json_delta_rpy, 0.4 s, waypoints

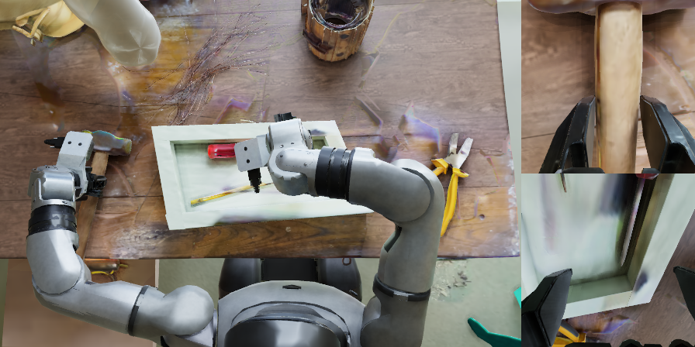R 277 -13 120, 11 -8 -99, 97 22 9, 77. L 226 386 29, 14 -1 -99, -17 -99 -1, 30. Camera 145 -1 858, 12 6 -99, 2 -100 -6

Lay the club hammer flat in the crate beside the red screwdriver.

{"right": {"position": {"x": -4.6, "y": -24.6, "z": -3.3}, "rotation": {"roll": 0.8, "pitch": 0.6, "yaw": 5.4}, "grip": 0.95}, "left": {"position": {"x": -19.6, "y": 0.2, "z": -4.0}, "rotation": {"roll": -0.7, "pitch": 0.9, "yaw": -20.3}, "grip": 0.00}}
